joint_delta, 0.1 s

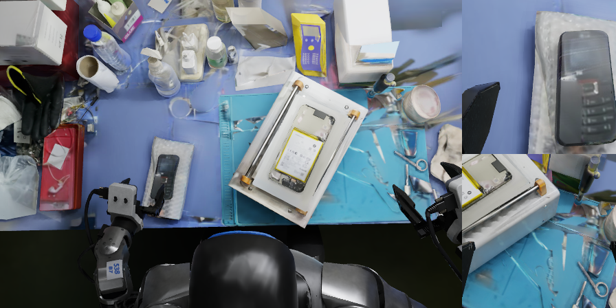R joints 34 -63 -98 -35 71 83 52, 160 -269 255, 71 32 -63, 39 -92 -3, 82. L joints 32 32 49 -57 -43 64 -21, 167 239 82, 74 -16 -65, -19 -98 2, 75. Camera 145 -12 847, 11 8 -99, -3 -100 -8

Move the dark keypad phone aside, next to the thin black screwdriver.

L498501501488499500502499
